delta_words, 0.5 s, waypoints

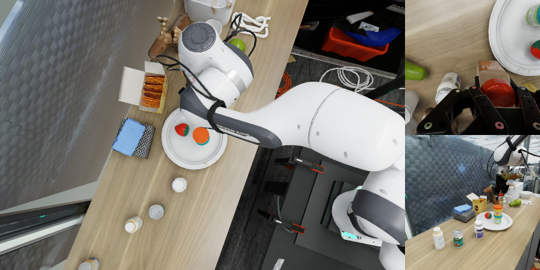R -24 930 274, -3 100 -1, -65 -3 -76, 45. Camera 1040, -1 99 13, 100 1 0

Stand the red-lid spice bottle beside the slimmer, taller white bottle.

R left 113 up 38 near 166 tipaway 1 ccw 21 tipright 2 close 41
